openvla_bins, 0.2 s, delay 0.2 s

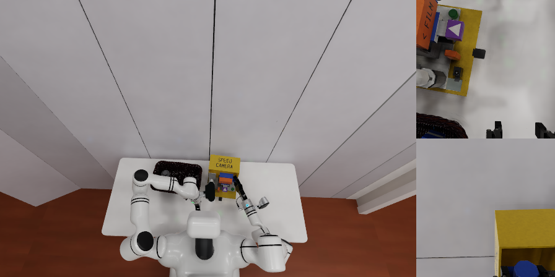R 160 244 1367, -37 -80 48, -1 52 86, 40. L -49 380 1292, 10 52 85, 2 85 -53, 51. Camera 1435, 1 -52 -85

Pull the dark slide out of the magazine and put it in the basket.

134 141 120 127 129 127 166 113 126 129 128 127 128 212
